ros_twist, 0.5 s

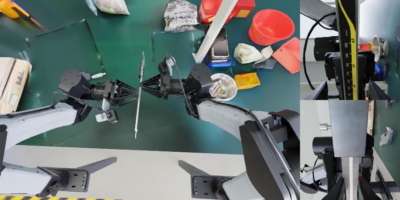R 344 -10 185, 1 100 -1, -2 -1 -100, 16. L 306 17 190, -4 -100 -1, 0 1 -100, 45. Camera 147 -50 624, 31 3 -95, 4 -100 -2

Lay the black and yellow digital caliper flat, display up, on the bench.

right_twist: {linear: {x: 0.000, y: 0.000, z: 0.000}, angular: {x: 0.00, y: 0.00, z: 0.00}}
right_gripper: {position: 0.000}
left_twist: {linear: {x: 0.002, y: -0.022, z: 0.001}, angular: {x: 0.00, y: 0.00, z: -0.03}}
left_gripper: {position: 0.037}
